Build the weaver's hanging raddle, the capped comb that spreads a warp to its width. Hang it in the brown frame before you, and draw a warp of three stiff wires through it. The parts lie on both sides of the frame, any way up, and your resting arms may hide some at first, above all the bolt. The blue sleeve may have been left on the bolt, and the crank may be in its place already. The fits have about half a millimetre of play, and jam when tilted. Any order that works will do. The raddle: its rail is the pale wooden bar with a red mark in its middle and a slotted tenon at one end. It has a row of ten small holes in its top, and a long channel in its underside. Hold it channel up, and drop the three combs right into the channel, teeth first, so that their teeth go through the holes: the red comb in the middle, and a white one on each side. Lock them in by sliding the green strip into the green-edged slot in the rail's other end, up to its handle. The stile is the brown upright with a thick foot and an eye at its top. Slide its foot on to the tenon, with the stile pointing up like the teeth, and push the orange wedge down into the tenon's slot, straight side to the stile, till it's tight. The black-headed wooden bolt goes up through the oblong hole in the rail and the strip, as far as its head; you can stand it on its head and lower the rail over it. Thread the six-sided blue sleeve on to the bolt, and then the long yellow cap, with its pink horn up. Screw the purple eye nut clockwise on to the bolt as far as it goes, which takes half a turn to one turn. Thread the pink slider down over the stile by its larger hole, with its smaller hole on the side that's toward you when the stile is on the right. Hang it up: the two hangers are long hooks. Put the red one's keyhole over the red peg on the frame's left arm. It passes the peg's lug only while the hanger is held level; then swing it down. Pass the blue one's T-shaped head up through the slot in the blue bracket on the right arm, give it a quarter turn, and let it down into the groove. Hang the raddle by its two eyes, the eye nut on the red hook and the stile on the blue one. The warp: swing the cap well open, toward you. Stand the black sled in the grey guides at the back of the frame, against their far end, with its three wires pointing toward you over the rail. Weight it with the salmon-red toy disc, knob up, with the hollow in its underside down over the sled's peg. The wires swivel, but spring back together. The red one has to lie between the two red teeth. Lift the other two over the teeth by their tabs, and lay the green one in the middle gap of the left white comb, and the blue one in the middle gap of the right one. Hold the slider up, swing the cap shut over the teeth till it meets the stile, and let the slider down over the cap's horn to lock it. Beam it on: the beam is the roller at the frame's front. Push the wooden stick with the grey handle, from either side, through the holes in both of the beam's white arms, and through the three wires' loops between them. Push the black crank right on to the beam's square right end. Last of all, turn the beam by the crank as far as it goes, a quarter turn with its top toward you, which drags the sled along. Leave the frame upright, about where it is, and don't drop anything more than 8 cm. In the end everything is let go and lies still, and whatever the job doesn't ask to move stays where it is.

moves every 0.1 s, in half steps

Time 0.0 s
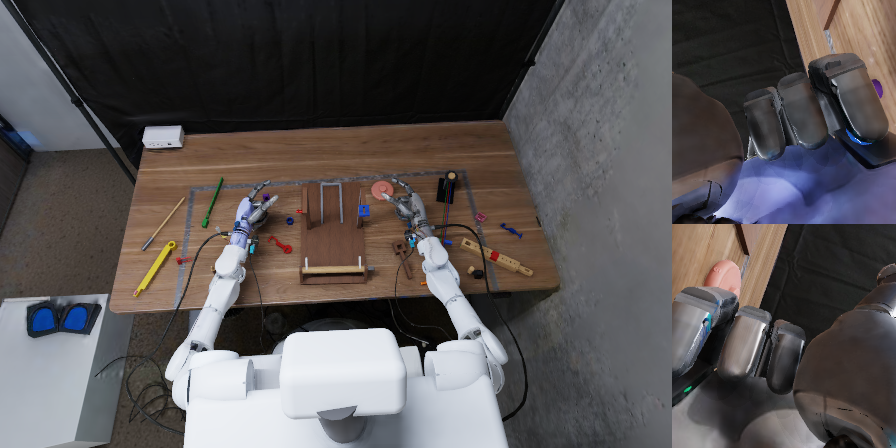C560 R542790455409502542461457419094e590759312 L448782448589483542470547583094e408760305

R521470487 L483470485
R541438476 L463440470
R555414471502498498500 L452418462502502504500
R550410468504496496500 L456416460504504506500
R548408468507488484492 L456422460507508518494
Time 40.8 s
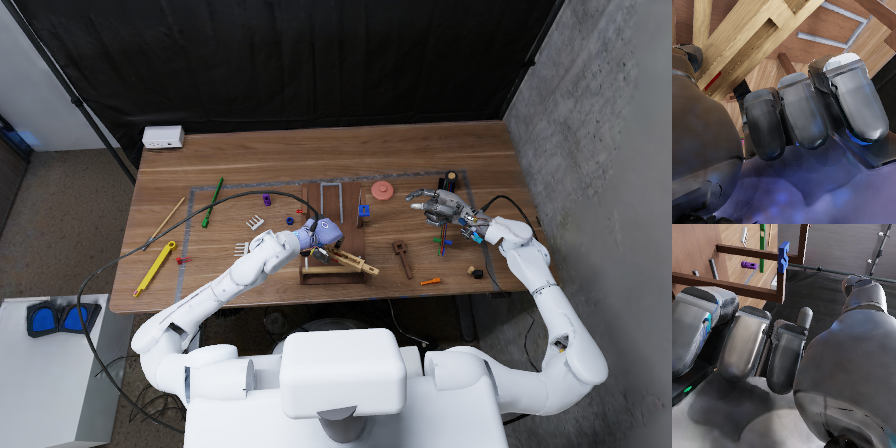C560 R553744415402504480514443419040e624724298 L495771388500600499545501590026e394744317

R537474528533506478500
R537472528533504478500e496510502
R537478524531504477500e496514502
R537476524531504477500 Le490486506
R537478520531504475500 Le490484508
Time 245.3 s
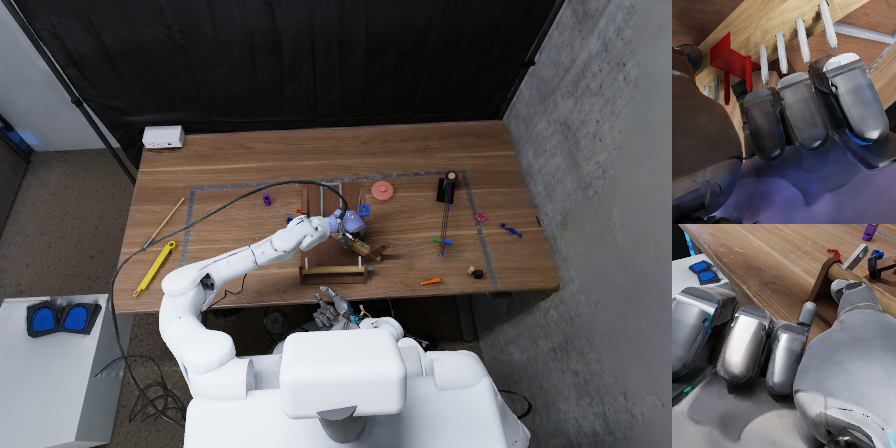C560 R486802369432489573546416530022e591758267 L513805413497600496551505586025e408733344

L492492502500498498490
L490488498498496498490
L486488497498494498490
L484490499498492498490
L480490503498492498490
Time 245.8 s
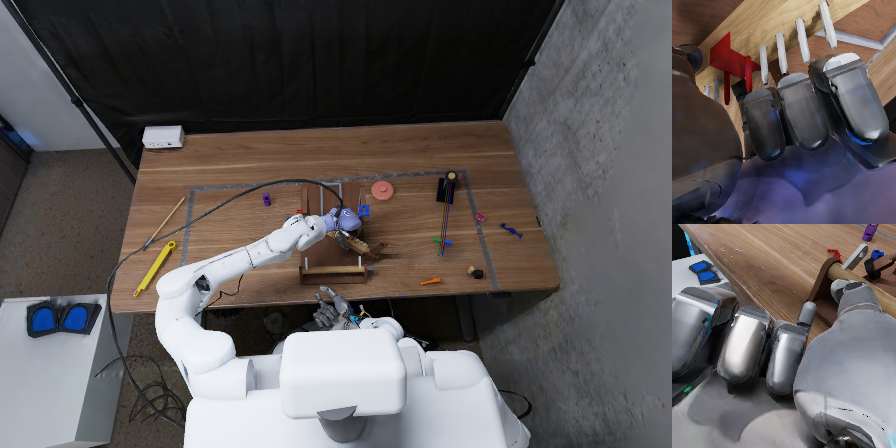C560 R486802369432489573546416530022e591758267 L510802414499600495547504588025e405733343

L488490495498494496490
L488492493498496496490
L488494491498496498490
L488494493500496498490
L488494491500494498490
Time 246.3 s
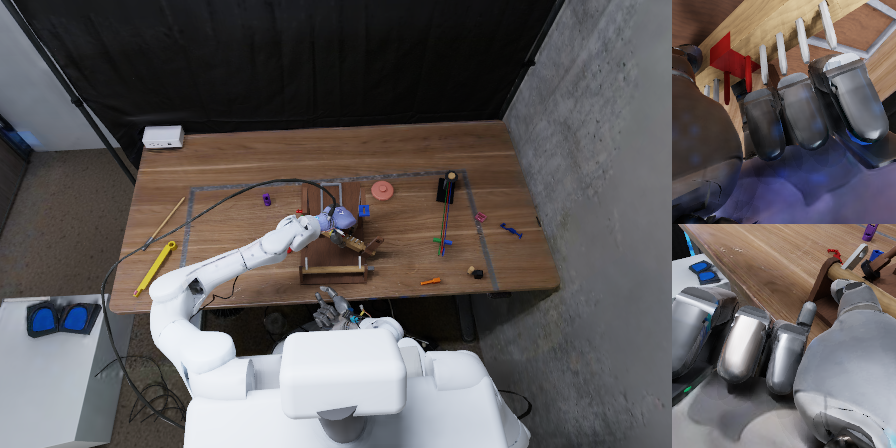C560 R486802369432489573546416530022e591758267 L507799413502600495543504590025e402732341

L486498491
L486498491500496500490
L492500494
L494500494500496500490
L490500494
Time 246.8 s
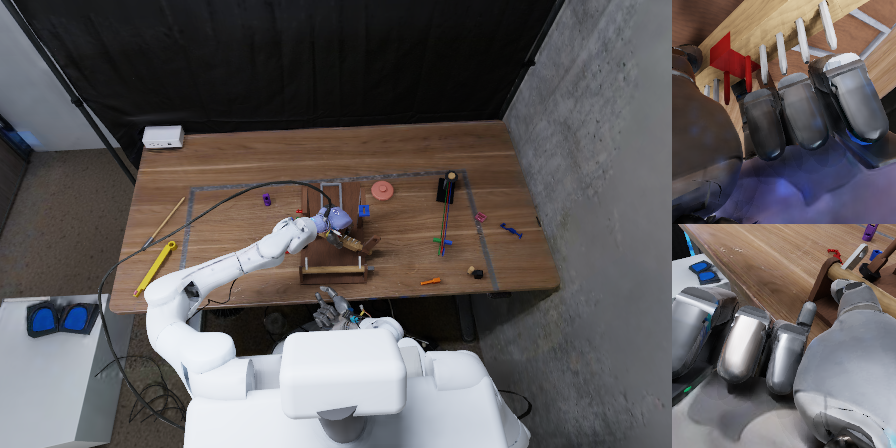C560 R486802369432489573546416530022e591758267 L504798413502600496539503592025e399732339

L490502494
L490502494498496500490
L490502492
L490502492500496500490
L496502494
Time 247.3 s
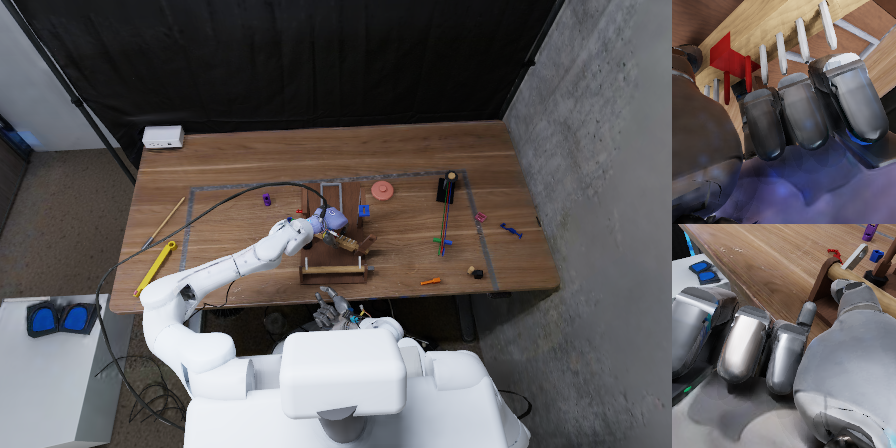C560 R486802369432489573546416530022e591758267 L501798413502600496536503593025e398732337

L502502494
L502504496
L500504496
L500504496
L502502496
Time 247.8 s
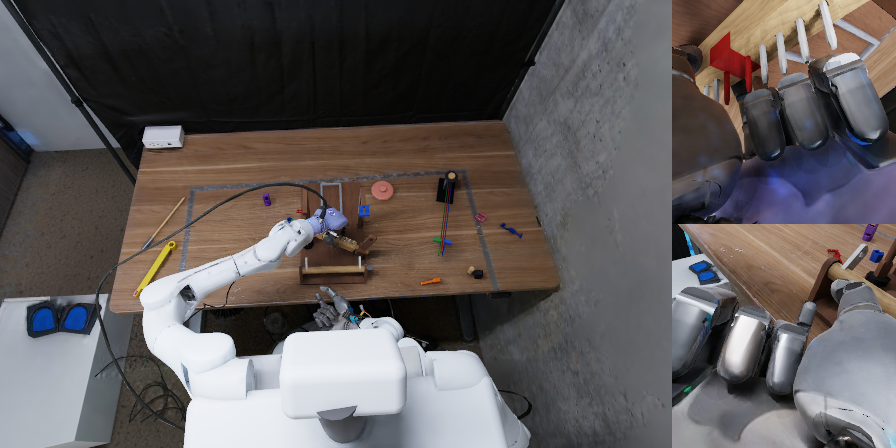C560 R486802369432489573546416530022e591758267 L501798412502600496536503593025e398732337

L502502496
L502502496
L502502496
L502502496
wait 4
L504498500498496496490
L506494500498492492490
L508490502498492490490
L508490502498492490490
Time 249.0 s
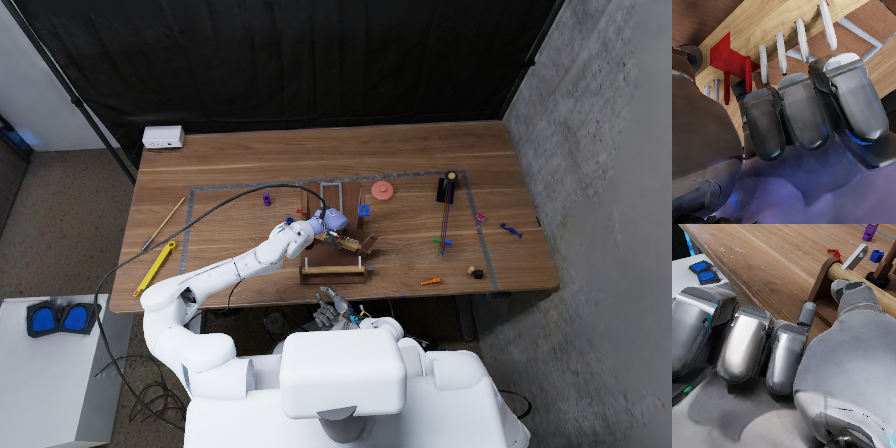C560 R486802369432489573546416530022e591758267 L503797412508600495532502595025e398734336

L504490506498490492490
L506490506498490492490
L508488504498490490490
L510488502498490490490
L506492502498494494490
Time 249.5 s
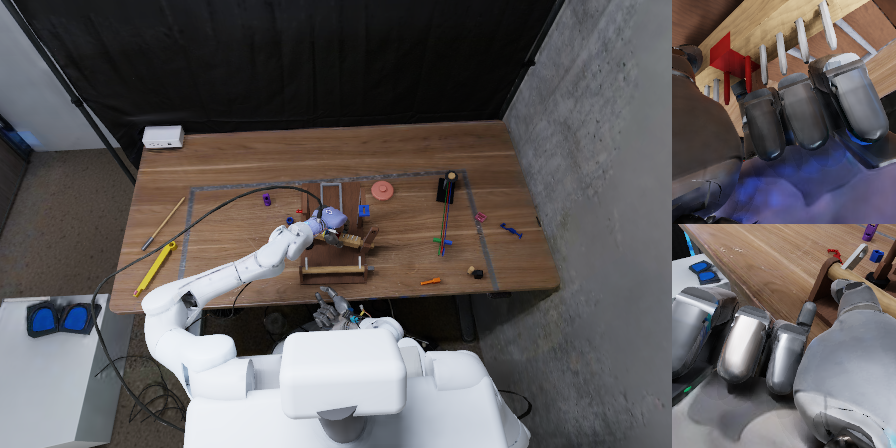C560 R486802369432489573546416530022e591758267 L504796412515599494525502597025e398736334

L502494502
L500496504
L500496504
hold
hold
hold
L500498502
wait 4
L500504502
L498506502
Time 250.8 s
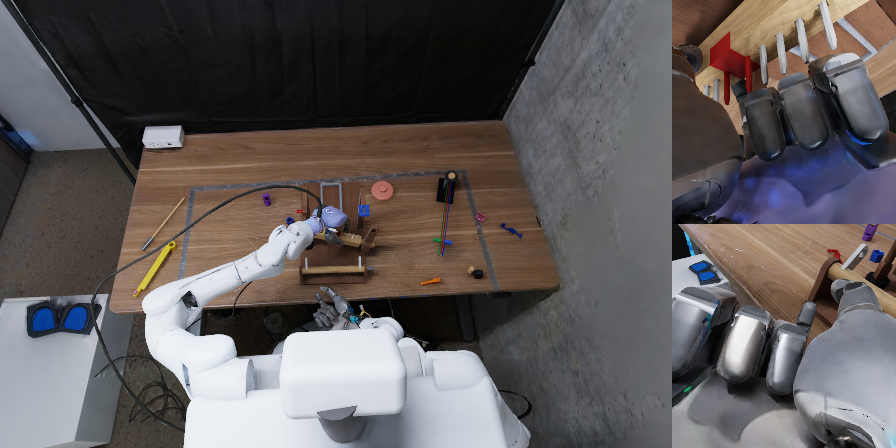C560 R486802369432489573546416530022e591758267 L504795413516599494524502597025e398736334

L498508500
L500508498
L498510498
L500510496
L500512496
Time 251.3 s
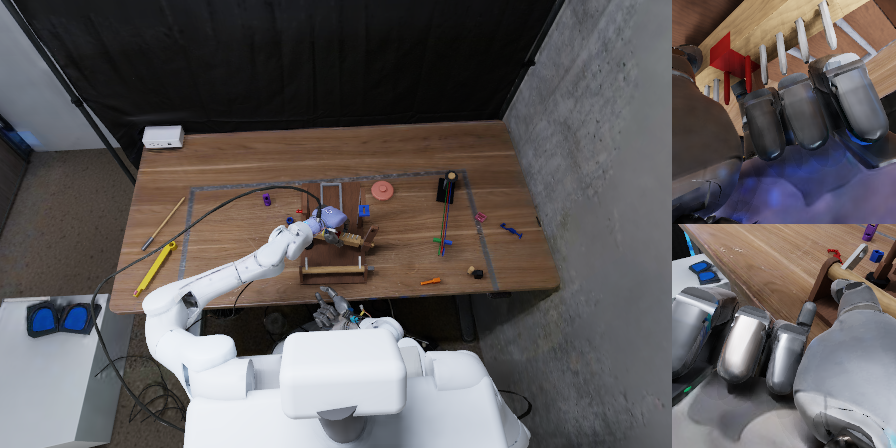C560 R486802369432489573546416530022e591758267 L504796413516599494524502597025e398736334

L500510496
L500510496
L500510496
L500510496
L500506496
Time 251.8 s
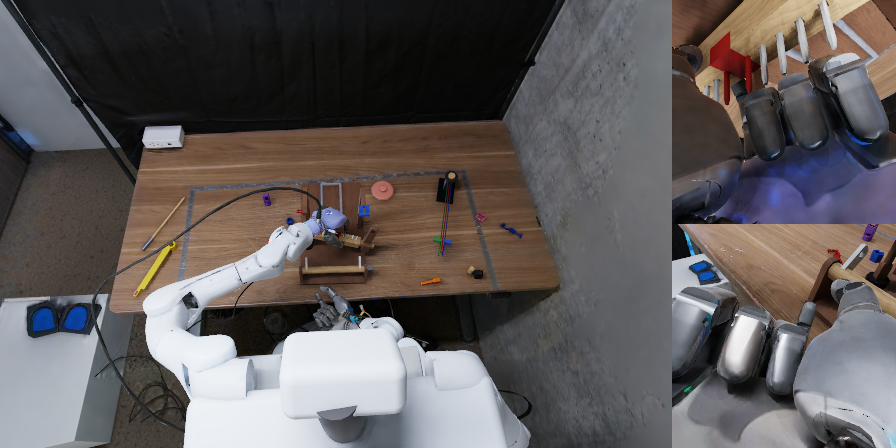C560 R486802369432489573546416530022e591758267 L504798413516599494524502597025e398737333

L500504498
L500504498
L500504498
L500504496
L500504496
hold
L500508498500500498490
L500516498500500494490
L498522496498502494490
L494520498
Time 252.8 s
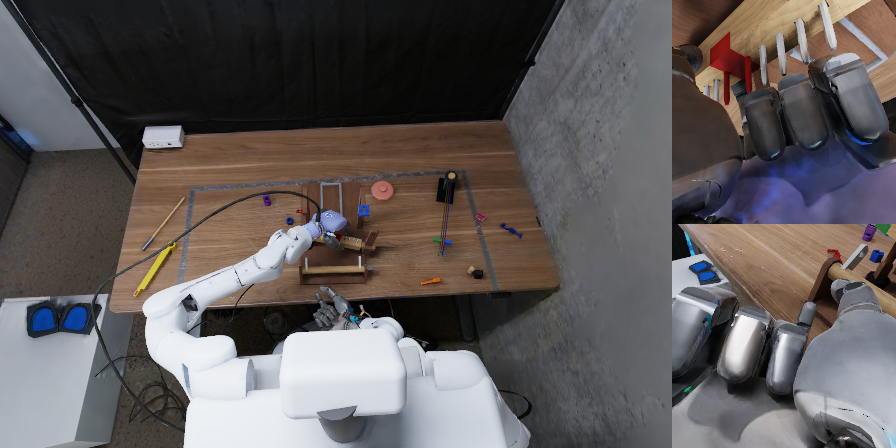C560 R486802369432489573546416530022e591758267 L505801412519598494525501597025e398738332

L498518500498500498490
L502518498498502498490
L506516496498500498490
L508510498500496500490
L506504502500490500490
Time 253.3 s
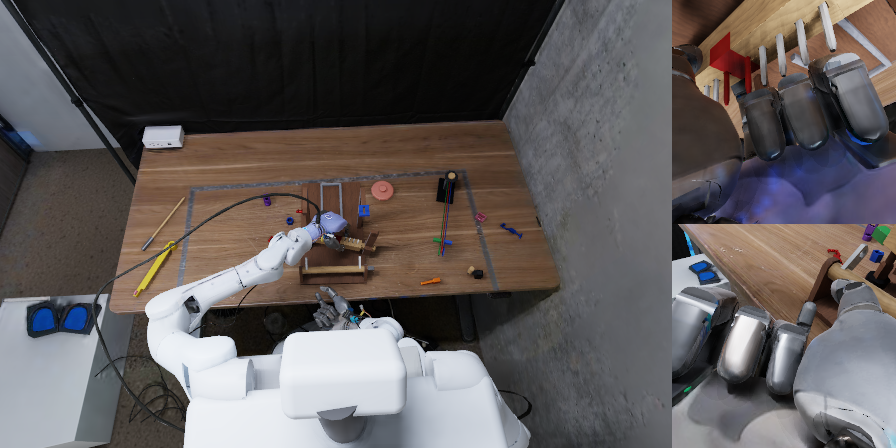C560 R486802369432489573546416530022e591758267 L505803413521598494523501597025e399739332

L506502504498488500490
L506502504498486500490
L504500506500486500490
L504500506500486500490
L504500506500486500490
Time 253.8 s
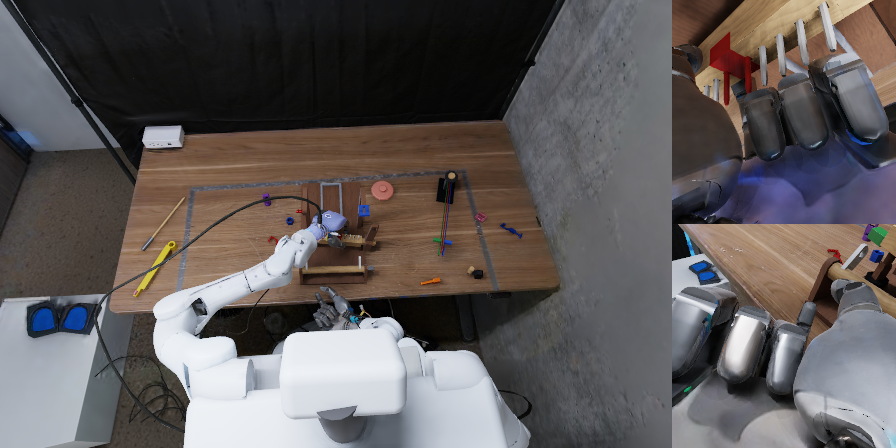C560 R486802369432489573546416530022e591758267 L506803416521598497510501599025e403742332

L506500506500488500490
L504502506498488500490
L504502508498486500490
L502504510500484500490
L500504506500488498490
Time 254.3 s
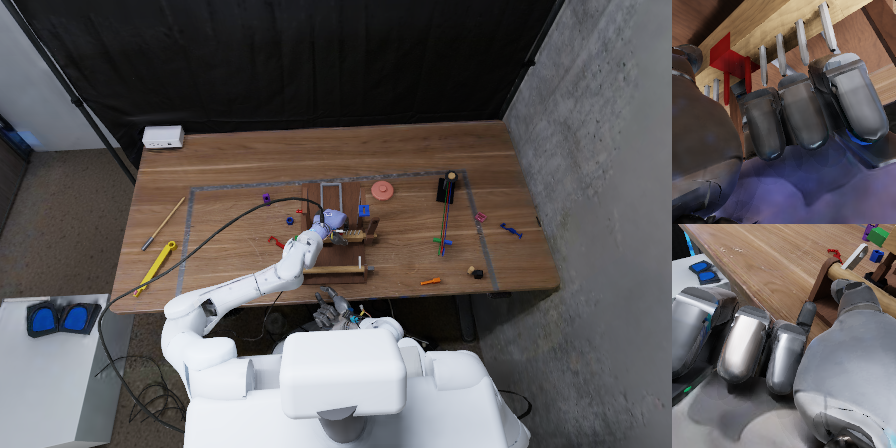C560 R486802369432489573546416530022e591758267 L507803418522598499498501600025e407745332

L496504502500492498490
L490502502500496496490
L488496499500500494490
L488498493500508494490
L494500490500512496490
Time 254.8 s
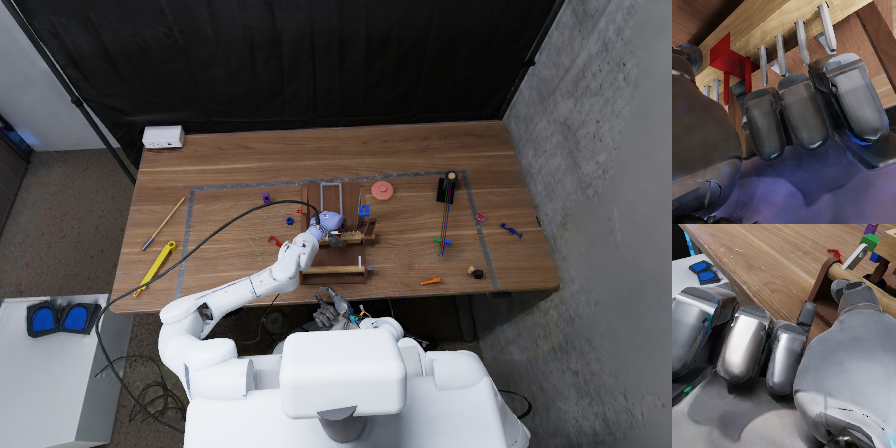C560 R486802369432489573546416530022e591758267 L505804417526597499500501600025e405746330

L498500494500508498490
L498500494502508500490
L496500490502510498490
L494502492500508498490
hold
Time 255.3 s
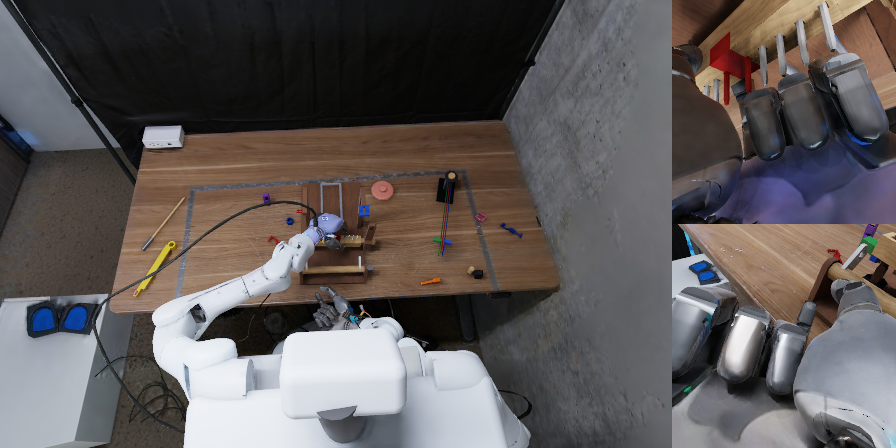C560 R486802369432489573546416530022e591758267 L505804415527596497507501600025e402744328

hold
L496500504
L496500502
hold
hold
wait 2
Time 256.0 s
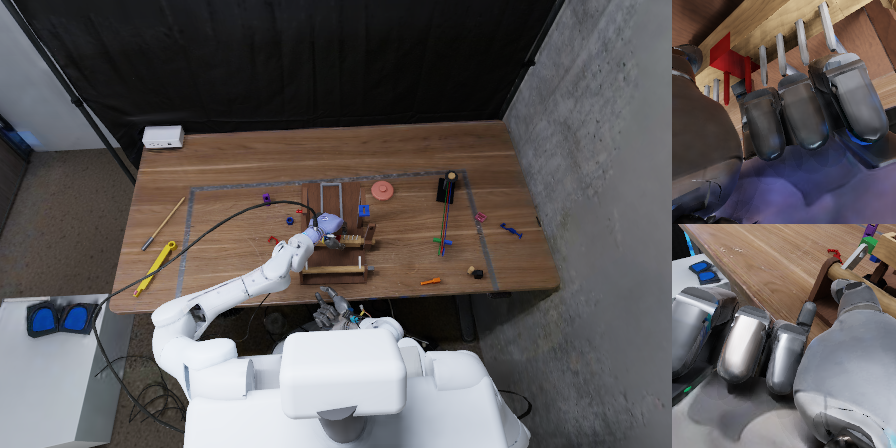C560 R486802369432489573546416530022e591758267 L505804415527596497507501600025e402744328

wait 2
L506498498500502504490
L510498496500504506490
L516496493500504506490
L514498491500504504490
L512498491500498502490
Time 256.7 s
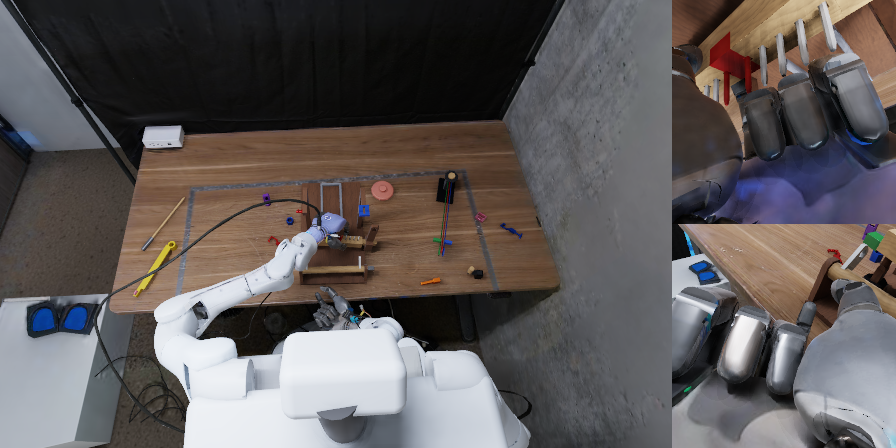C560 R486802369432489573546416530022e591758267 L506804414523597497508501600025e403744330

L508500490500492502490
L509500486498490500490
L509504482498490500490
L507504484500490500490
L509504484498490500490
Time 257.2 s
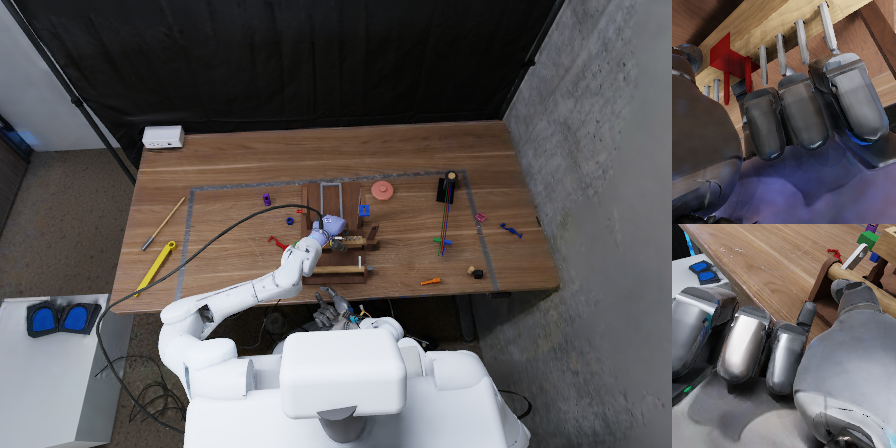C560 R486802369432489573546416530022e591758267 L506803413523597499498501600025e405746329

L505504484498494498490
L505502486500496496490
L497502488500500494490
L490502492500506492490
L492500498500504496490
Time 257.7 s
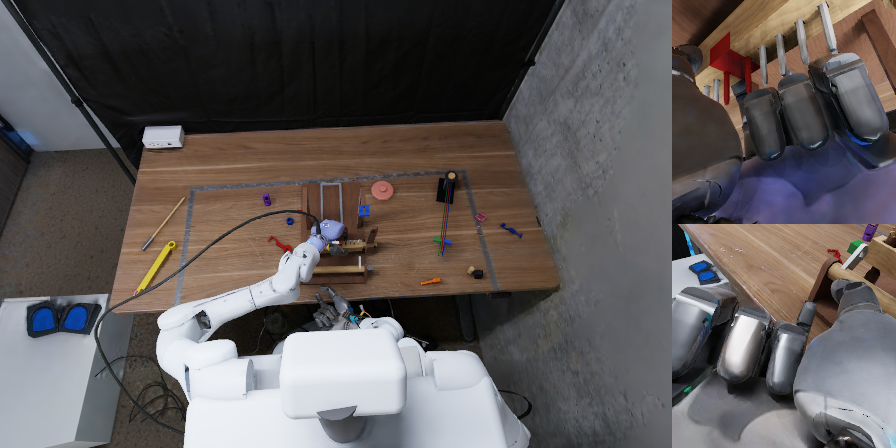C560 R486802369432489573546416530022e591758267 L506804410527596499498502600025e404748326

L496498502
hold
L504498500
hold
hold
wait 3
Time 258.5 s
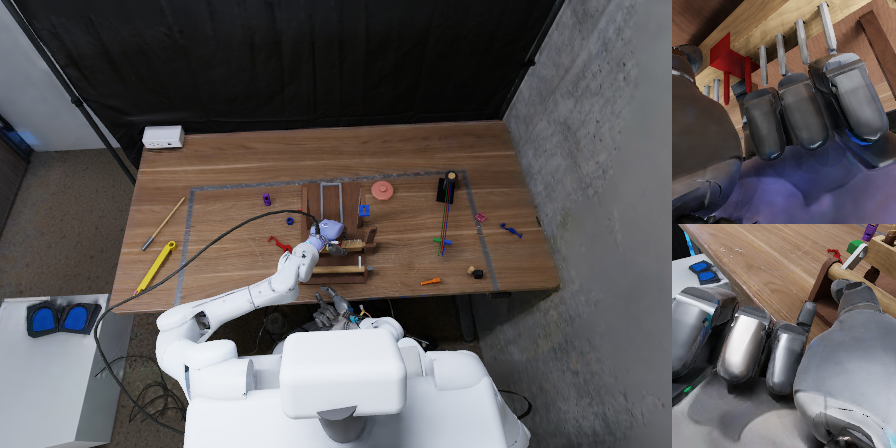C560 R486802369432489573546416530022e591758267 L506804410527596499498502600025e404748326

hold
hold
L498502506502494498490
L497506512502486496490
L497510512500484496490
L497512512498484498490
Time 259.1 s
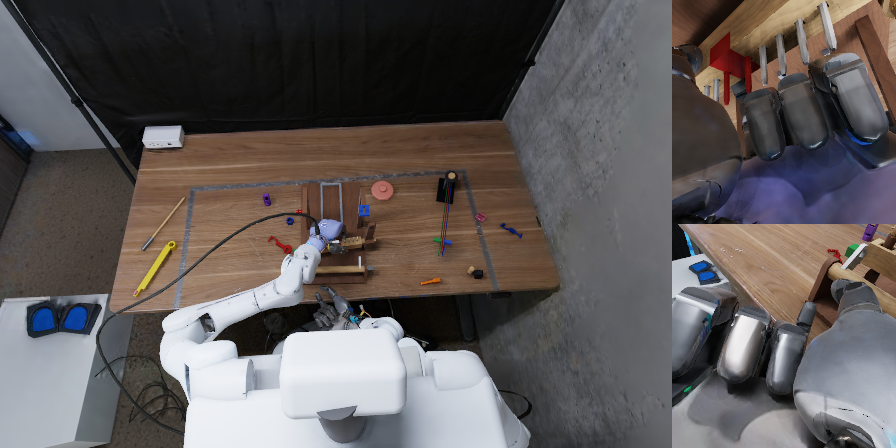C560 R486802369432489573546416530022e591758267 L505805412529596502489501599025e406750325

L498510508500490498490
L500510500
L498512498
L500512498
L500512498
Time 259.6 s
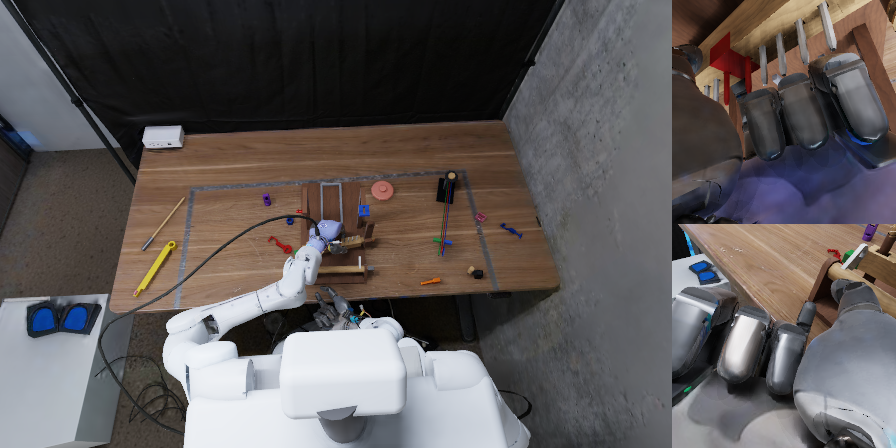C560 R486802369432489573546416530022e591758267 L505807413529595504486500599025e408752324

L500512498498502498490
L500510498
L496510500
L496508500
L496506500
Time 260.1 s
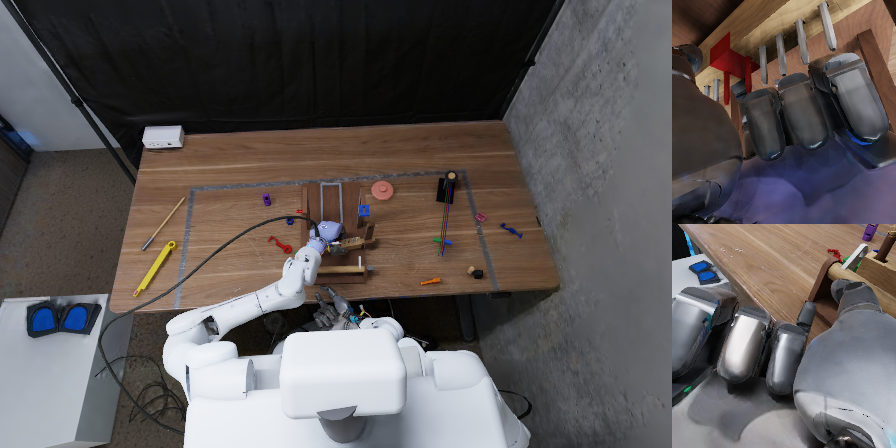C560 R486802369432489573546416530022e591758267 L505808413530595503487501599025e408752324

L498504500
hold
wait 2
L494502498500506500490
L490502496500514500490
L484502497500518502490
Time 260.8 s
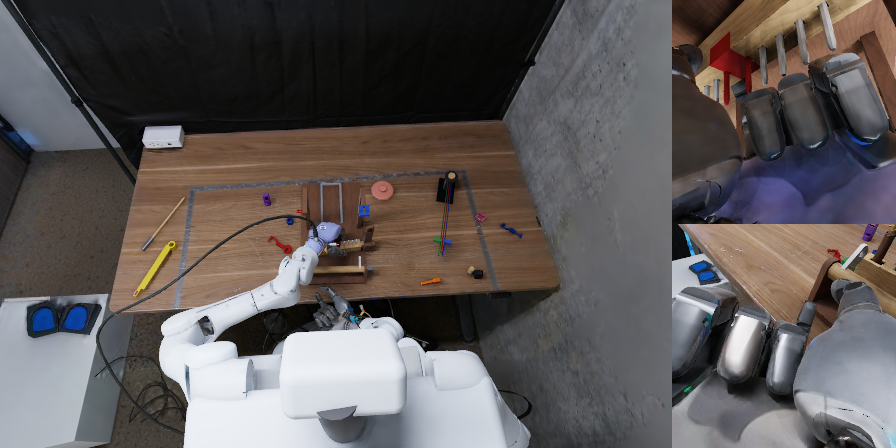C560 R486802369432489573546416530022e591758267 L505810412530595500494502600025e405750323

L486498501502518502490
L486498503502518502490
L486500501500516504490
L490502504500508508490
L496504504499502512490
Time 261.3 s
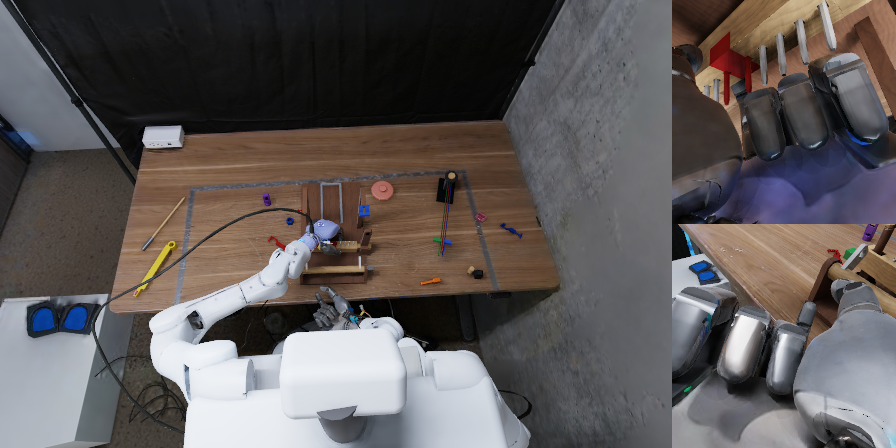C560 R486802369432489573546416530022e591758267 L502809412526596497506501600025e401746325

L502508498499502514490
L502510494499502514490
L500514492497500514490
L500514490497500514490
L500514490497500512490
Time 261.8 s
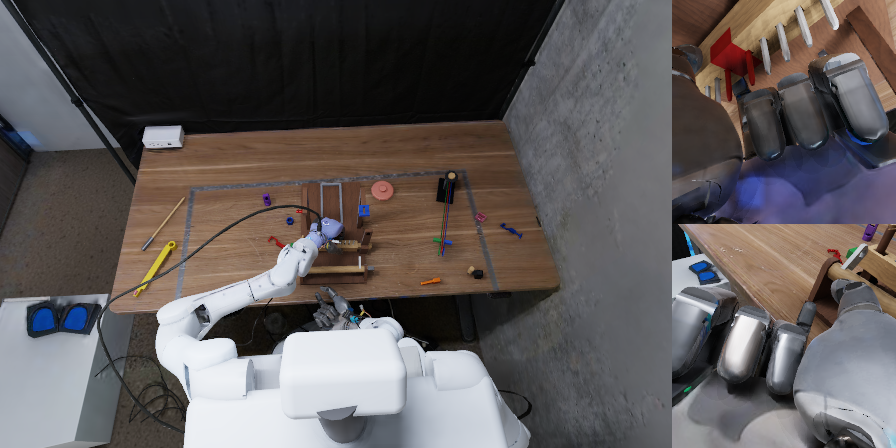C560 R486802369432489573546416530022e591758267 L502810413515599498506501600025e404745329

L500514490497500512490
L500514490497502514490
L500516490495502514490
L500516490495500514490
L498516490497500514490
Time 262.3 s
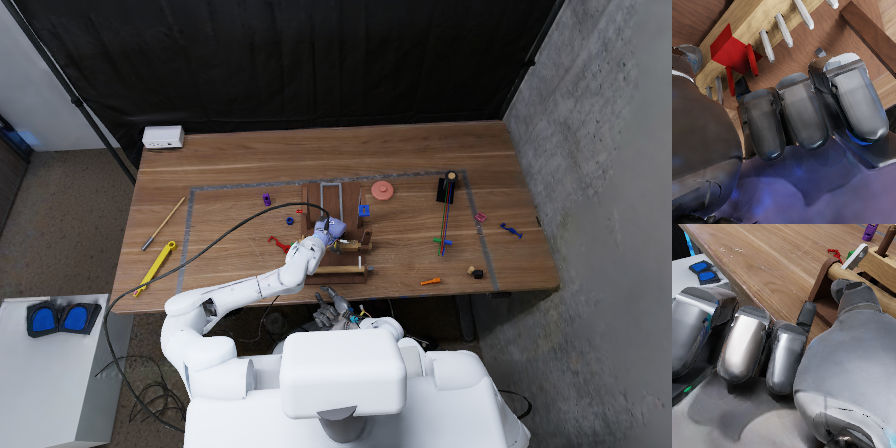C560 R486802369432489573546416530022e591758267 L502810413506600498506502600025e407744334

L499516488498500508490
L497516488
L497516488
L497516488
L497516488
L497516488
L496514490
L496514490
L498514490
L498514490
L496514490
L496514490
L496514490
L496514490496500500490
L496514490496500498490
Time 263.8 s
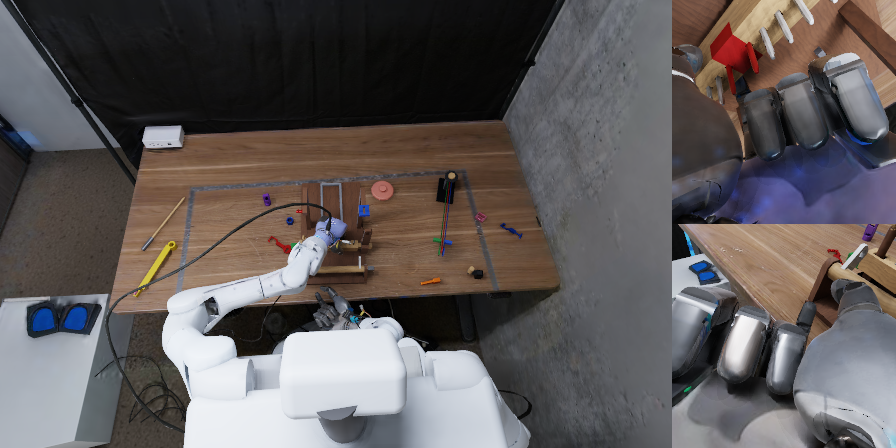C560 R486802369432489573546416530022e591758267 L503810413503600498506501600025e408744334

L496512490496500496490
L496512490496500494490
L496510490496500494490
L496510490496498496490
L496508490496498496490
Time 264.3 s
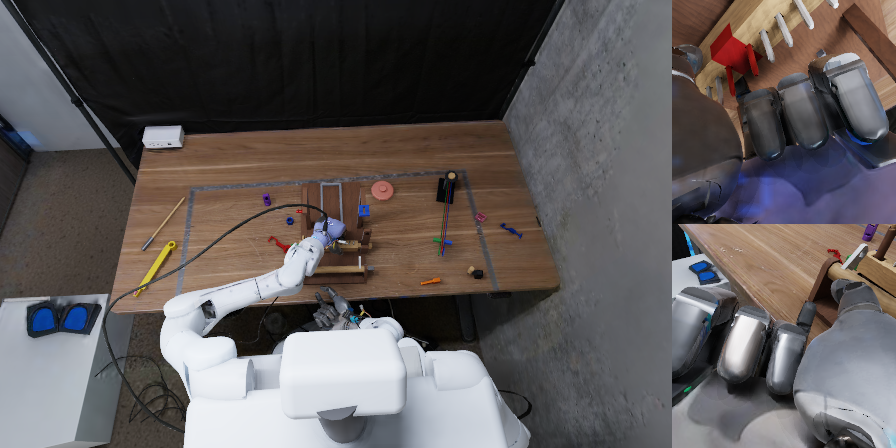C560 R486802369432489573546416530022e591758267 L502811413508600498505502600025e407745332

L496508490496498494490
L496506494
L498502496
L498502496
L498502496
L498502496
L498502496
L498502498
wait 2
R513488511510494492500
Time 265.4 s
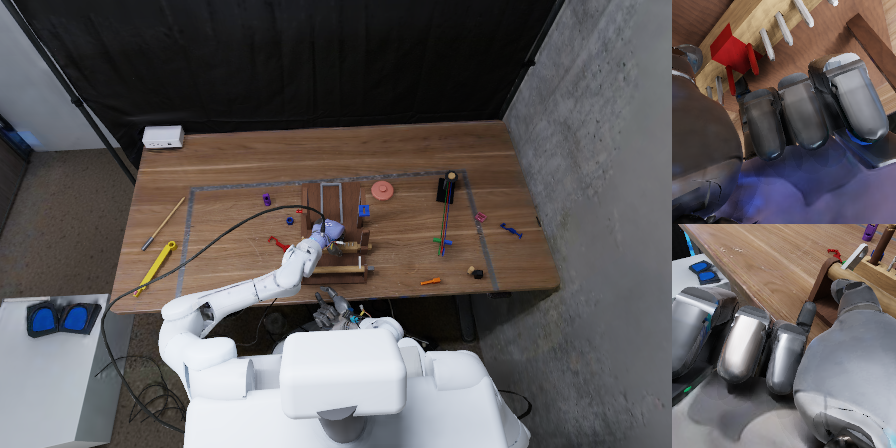C560 R486802369432489573546416530022e591758267 L502811412511599497505503600025e406745331

R525474523523488483500
R535464532531486477500
R533462530531486477500
R531468526529486477505
R531468526529486477505
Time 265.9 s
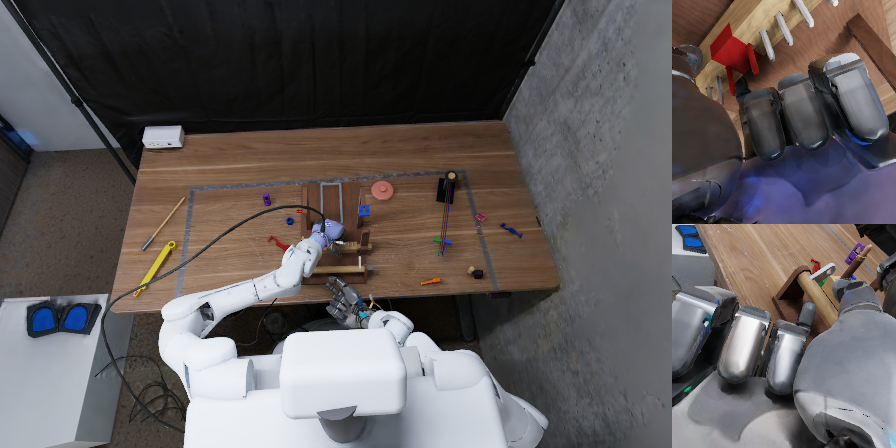C560 R494795376421487559524404511025e602753273 L502811412511599497505503600025e406745331

R533472524527486475505
R533474524527486473500e542468536
R533476524527486473500e540466536
R533476522525486473500
R531478520523486473505
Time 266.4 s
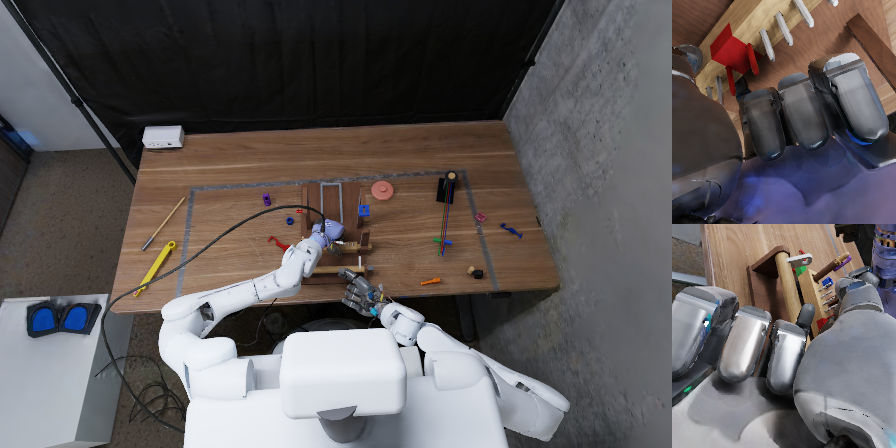C560 R503790381411495546500401490029e612745281 L502811412511599497505503600025e406745331

R533480520523486471505
R533484518524486469505
R533486518522486469500
R531490516519486471500
R533492518520484469500
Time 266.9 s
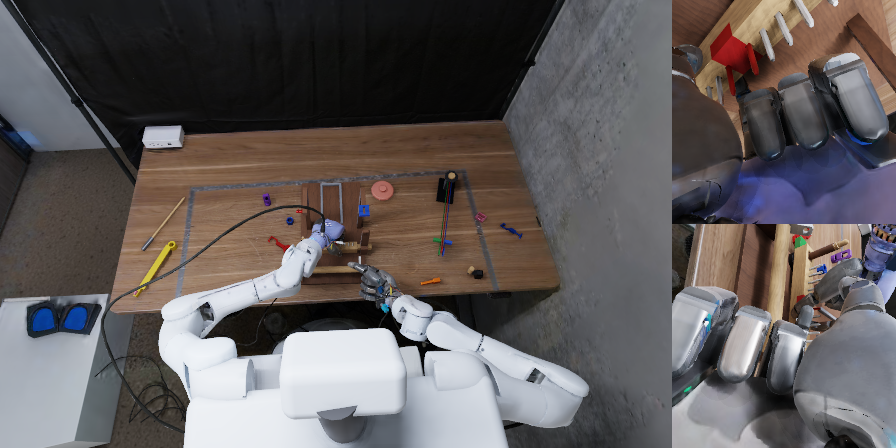C560 R511787385407513535476408470034e619735287 L502811412511599497505503600025e406745331

R533494516520484469505
R531494516518484469505
R529498511516484469505e512476511
R529498513516484467500e506484504
R529502513516484467505
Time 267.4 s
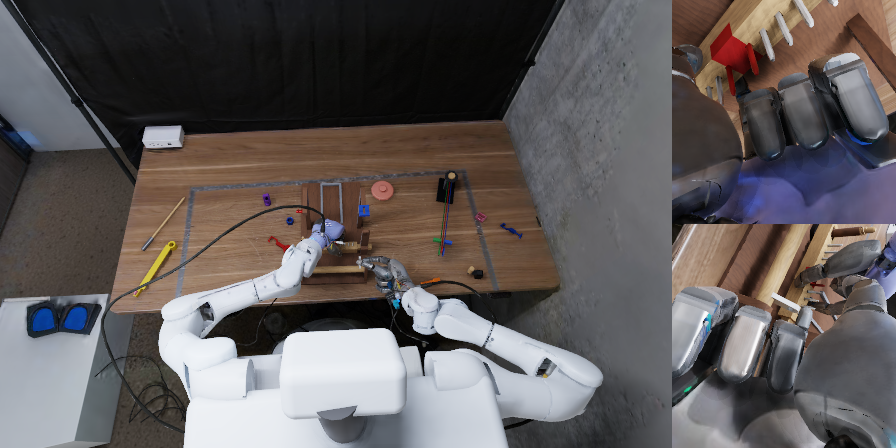C560 R519787388409533525459421454040e623728292 L502811412511599497505503600025e406745331

R529504513514482469500
R529506513514480469505
R529508515514480469500e500500500
R527512515512480469505e496512496
R527514515510480468500
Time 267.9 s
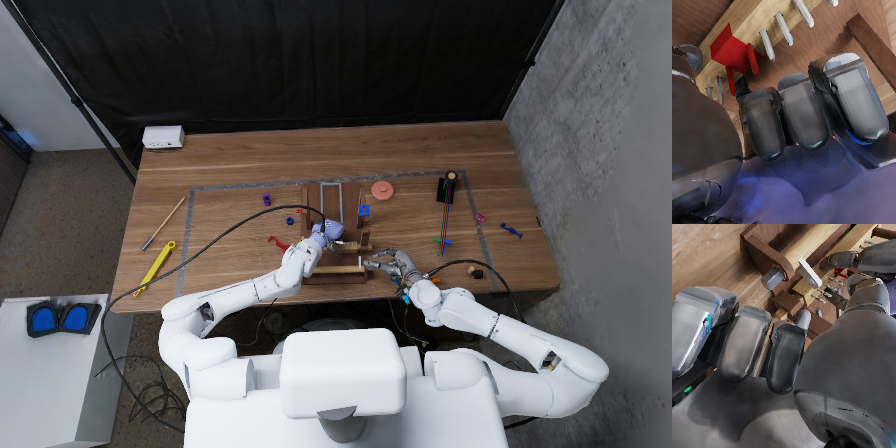C560 R526790391420558514448443436047e624723295 L502811412511599497505503600025e406745331

R525514517509476470505
R521518517509476470500e499498512
R521522517509474472500e496510506
R515520517509474476500
R517520521511472477500
